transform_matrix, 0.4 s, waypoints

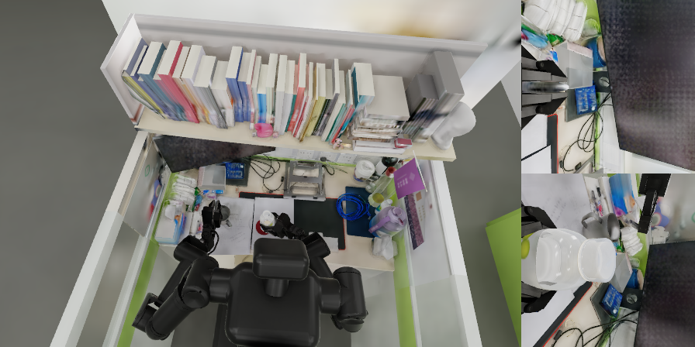R 364 40 110, 45 79 -42, 87 -50 -1, 61. L 395 284 186, 94 1 -35, 1 -100 0, 15. Camera -101 50 1435, 48 3 -88, 9 -100 2
right matrix: 0.216 0.867 0.449 0.364 0.363 -0.498 0.788 0.040 0.907 -0.007 -0.422 0.110; gripper: 0.061
left matrix: 0.350 0.013 0.937 0.395 0.004 -1.000 0.012 0.284 0.937 0.000 -0.350 0.186; gripper: 0.015

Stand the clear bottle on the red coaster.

right matrix: 0.208 0.869 0.449 0.368 0.360 -0.495 0.791 0.053 0.909 -0.003 -0.416 0.104; gripper: 0.021
left matrix: 0.292 0.002 0.956 0.398 0.001 -1.000 0.002 0.269 0.956 0.000 -0.292 0.188; gripper: 0.000
